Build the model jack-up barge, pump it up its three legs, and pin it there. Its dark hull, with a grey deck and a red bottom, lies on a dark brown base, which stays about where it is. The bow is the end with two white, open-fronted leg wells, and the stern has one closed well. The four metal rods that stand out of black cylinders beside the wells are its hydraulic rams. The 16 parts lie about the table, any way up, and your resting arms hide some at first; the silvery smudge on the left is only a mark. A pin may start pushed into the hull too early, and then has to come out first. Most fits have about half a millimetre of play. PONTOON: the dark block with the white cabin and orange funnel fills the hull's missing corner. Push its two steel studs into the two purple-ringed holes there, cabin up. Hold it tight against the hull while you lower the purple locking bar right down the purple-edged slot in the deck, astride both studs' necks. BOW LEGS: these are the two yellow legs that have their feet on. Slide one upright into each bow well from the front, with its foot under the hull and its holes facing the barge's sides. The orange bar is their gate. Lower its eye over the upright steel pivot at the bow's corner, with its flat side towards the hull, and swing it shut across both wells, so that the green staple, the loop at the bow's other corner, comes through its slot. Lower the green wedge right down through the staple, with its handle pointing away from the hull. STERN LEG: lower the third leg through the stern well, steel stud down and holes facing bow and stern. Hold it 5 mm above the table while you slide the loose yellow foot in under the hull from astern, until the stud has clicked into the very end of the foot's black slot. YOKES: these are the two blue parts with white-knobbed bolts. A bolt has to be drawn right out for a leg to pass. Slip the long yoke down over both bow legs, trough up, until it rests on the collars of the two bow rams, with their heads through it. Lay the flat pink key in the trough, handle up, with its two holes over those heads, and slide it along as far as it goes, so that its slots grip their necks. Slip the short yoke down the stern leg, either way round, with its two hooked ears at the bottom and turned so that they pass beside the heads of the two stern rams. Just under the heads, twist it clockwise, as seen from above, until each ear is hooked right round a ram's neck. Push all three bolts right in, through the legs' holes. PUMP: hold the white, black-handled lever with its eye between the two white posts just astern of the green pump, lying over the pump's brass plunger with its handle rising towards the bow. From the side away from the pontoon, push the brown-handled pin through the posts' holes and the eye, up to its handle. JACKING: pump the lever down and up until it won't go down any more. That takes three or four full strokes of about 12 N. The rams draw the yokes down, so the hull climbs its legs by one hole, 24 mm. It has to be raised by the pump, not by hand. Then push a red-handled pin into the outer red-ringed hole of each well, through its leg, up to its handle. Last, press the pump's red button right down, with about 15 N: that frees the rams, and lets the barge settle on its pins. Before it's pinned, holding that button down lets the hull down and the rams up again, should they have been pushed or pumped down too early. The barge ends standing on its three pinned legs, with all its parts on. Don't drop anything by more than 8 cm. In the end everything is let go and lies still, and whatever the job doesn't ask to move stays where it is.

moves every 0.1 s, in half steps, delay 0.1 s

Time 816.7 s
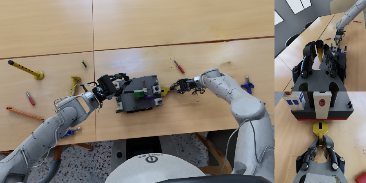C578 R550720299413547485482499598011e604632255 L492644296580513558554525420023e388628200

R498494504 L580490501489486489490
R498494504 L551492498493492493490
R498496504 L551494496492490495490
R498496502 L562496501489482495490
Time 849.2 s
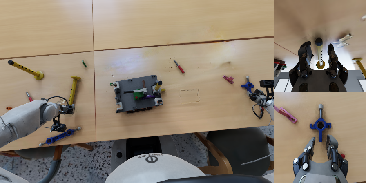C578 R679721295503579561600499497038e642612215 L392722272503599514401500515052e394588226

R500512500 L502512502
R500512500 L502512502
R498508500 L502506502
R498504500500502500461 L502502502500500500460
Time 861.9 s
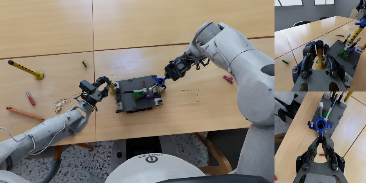C578 R535667302450579464440499580010e572571260 L464673303558506582582498442023e387609216

R500510502500498500490
R500508502
R500508502500496500490
R500510502
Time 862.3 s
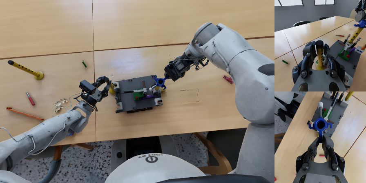C578 R536668302451579464440499580010e572572261 L464673303558506582582498443023e387609216

R498512502500496500490
R498508500
R498508500502496500490 L502502500
R498510502 L504504500
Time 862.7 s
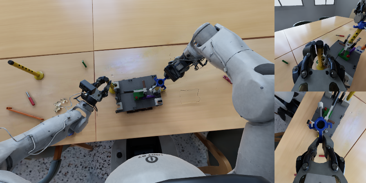C578 R536670302451579463438499578010e571574262 L464673303557506582582498443023e387609216

R500512502500496500490 L506504501
R500508502 L506506499
R498508502500496500490 L506504499
R498510502 L506504499
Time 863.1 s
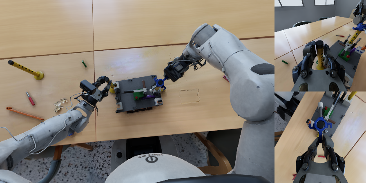C578 R536672303452579462436499577010e571576262 L465673304557506582582498443023e388610216

R498512500500496500490 L506504499
R500508500 L506504499
R498508502500496500490 L506504499
R498510502 L506504499
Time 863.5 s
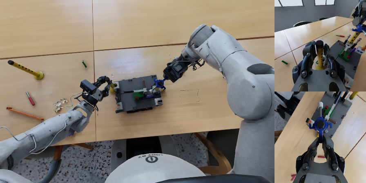C578 R535674303453579461435499576010e571578263 L465673304557506582582498443023e388610217

R498512502500496500490 L508506499
R500508500 L506506499
R498508500500496500490 L506504499
R498510502 L506504499
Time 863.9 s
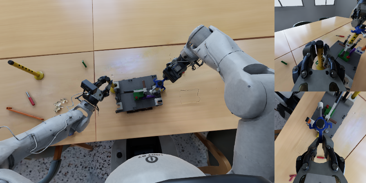C578 R535676303454579460433499574010e570580264 L466673304557506582582498443023e388610217

R498512502500496500490e509514505 L506504499
R500508500e512510503 L506504499
R500508502500498500490 L510504499
R500510502500496500490 L512504499
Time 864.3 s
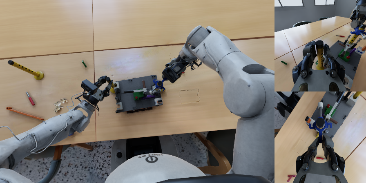C578 R535678303455579459432499573010e571582265 L466674304557506582582498443023e388610217

R500512502 L514504500
R500508502 L512502499
R500508502500496500490 L514502500
R498510502 L516502500
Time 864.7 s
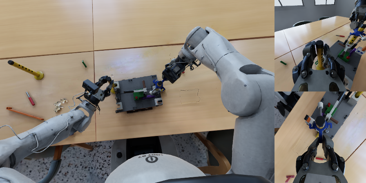C578 R535680303455579458430499572010e571584265 L467674304557506582582498443024e389611218

R500512500 L518502500
R500500500 L500500500500500500490
R500500500 L500500500
hold
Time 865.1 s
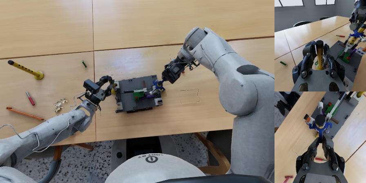C578 R535682303456579457429499571010e570586266 L468674305556506582583499444024e389611219

hold
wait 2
R500504500 L502502498502500500490
R500508502 L502502496
R498512502 L503502494504500500490
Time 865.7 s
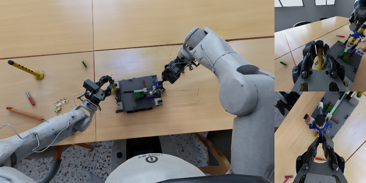C578 R535682303456579457429499571010e570586266 L468674305556505582583499444023e389611218

R498512502500500502490 L503502494
R500510502 L500502496
R500510502
R500508502
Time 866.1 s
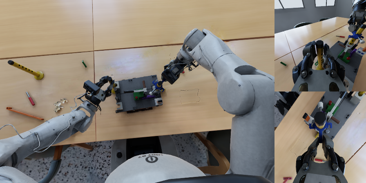C578 R535684303456579457429499571010e570588266 L468674304556504583583500444023e389611219

R500508500
R500504502
Re512502501
Re512502501
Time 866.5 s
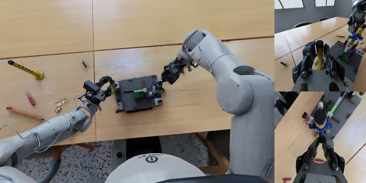C578 R535685303456579457429499570010e571589267 L468674304556504582583500444023e389611219

hold
hold
hold
R502502498500504500490
R502504498500508500490
